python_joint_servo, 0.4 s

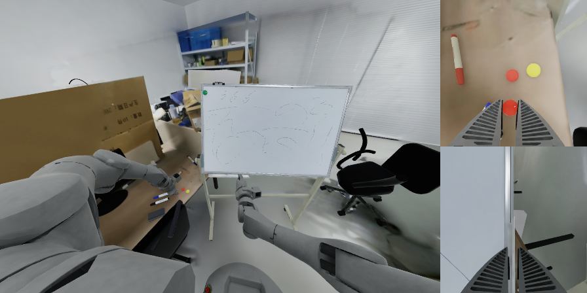R joints -26 -9 -75 -73 147 50 14, 643 70 -6, 92 17 -36, -37 2 -93, 15. L joints -20 53 130 -57 -79 16 -5, 547 536 -136, 35 14 -93, -44 -85 -29, 26. Base. Head 12 36. Camera 48 37 674, 79 20 -58, 19 -98 -8
right.servo_j([-0.456, -0.156, -1.315, -1.267, 2.568, 0.873, 0.238])
right.gripper.move(0.015)
left.servo_j([-0.345, 0.932, 2.272, -0.992, -1.384, 0.286, -0.088])
left.gripper.move(0.026)
base.move(0.000, 0.000, 0.000)
head.move(0.204, 0.627)

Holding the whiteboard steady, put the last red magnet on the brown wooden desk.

right.gripper.move(0.007)
left.servo_j([-0.313, 0.899, 2.260, -0.930, -1.397, 0.283, -0.115])
left.gripper.move(0.015)
